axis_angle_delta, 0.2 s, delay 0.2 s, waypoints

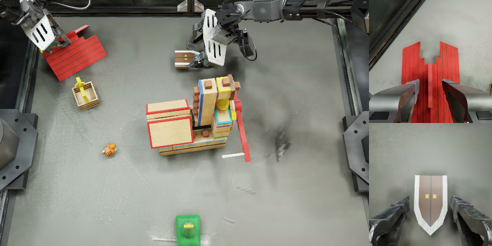R 253 1 40, -1 50 -87, 100 3 0, 54. L 286 326 77, 29 -40 -87, -82 -57 -1, 30. Camera -267 12 839, 38 0 -92, 1 -100 0

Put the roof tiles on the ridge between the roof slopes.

right position: 0.0 0.0 0.1; rotation: 0.28 0.21 -0.94 0.5; gripper: 1.2
left position: 0.0 0.1 0.0; rotation: -0.73 -0.57 0.39 0.6; gripper: 0.0
